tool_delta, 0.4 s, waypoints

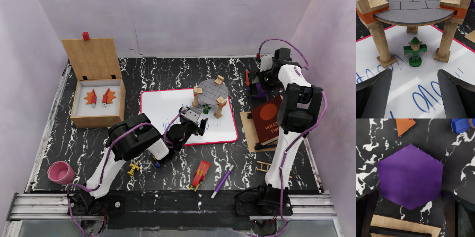R 390 884 675, -16 88 45, 94 0 33, 89. L 97 866 527, 56 1 83, 83 0 -56, 67. Camera 930, 1 86 51, 100 -1 0

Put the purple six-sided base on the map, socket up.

R508501518499502500501 L500500500500500500501
